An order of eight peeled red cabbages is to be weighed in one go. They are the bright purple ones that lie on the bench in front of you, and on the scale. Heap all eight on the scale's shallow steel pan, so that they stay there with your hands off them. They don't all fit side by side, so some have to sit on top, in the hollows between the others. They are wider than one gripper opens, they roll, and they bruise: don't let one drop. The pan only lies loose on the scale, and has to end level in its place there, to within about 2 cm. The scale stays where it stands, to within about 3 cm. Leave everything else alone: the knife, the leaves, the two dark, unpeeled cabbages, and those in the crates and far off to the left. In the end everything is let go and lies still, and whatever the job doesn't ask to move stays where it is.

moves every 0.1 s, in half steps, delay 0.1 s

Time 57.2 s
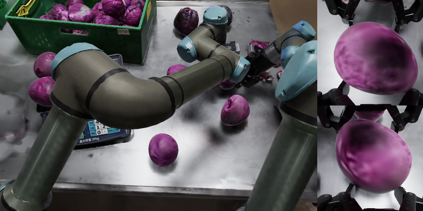C556 R572703421446584504510501599070 L551701421516599500499500400081

R488472503 L500474498
R490480503 L502484498
R492488503 L504490496
R494492501 L506494497
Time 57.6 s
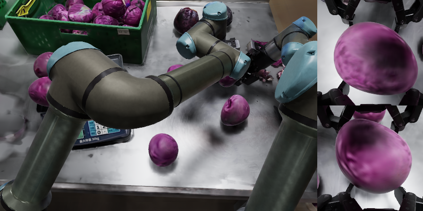C556 R572701421446584504510501599070 L551698421516599500499500400081

R494492501 L506494497
R494492501 L508494497
R494492501 L508494497
R494492501 L506494497
R494492501 L506496497
R494492501 L506496497
R494492501 L508496497
R494492501 L506496497
R494492501 L506496497
R494492501 L506496497
R484486502 L500488498
R474480501 L492482497
R468476502 L486478496
R466474502 L484478496
R464474502 L482478498
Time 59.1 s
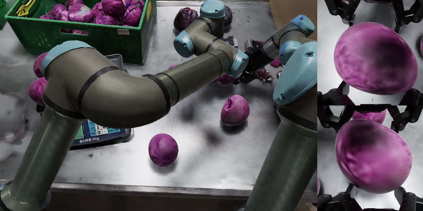C556 R568698421446584504510501599070 L547696421516599500499500400081

R462472502 L480478498
R462474502 L480478496
R462474502 L480478496
R464472502 L480478496
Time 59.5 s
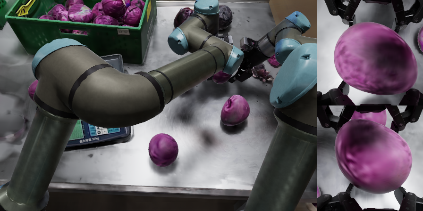C556 R563695421446584504510501599070 L542692421516599500499500400081

R464472502 L482478496
R466474502 L482478496
R464474502 L482478496
R464472502 L482478496
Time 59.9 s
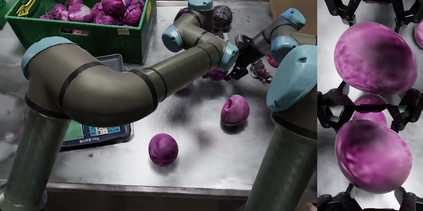C556 R558692421446584504510501599070 L537689421516599500499500400081

R464472502 L480478496498500498500
R464472502 L480478496
R464472502502498500500 L480478496
R464472502 L480478496
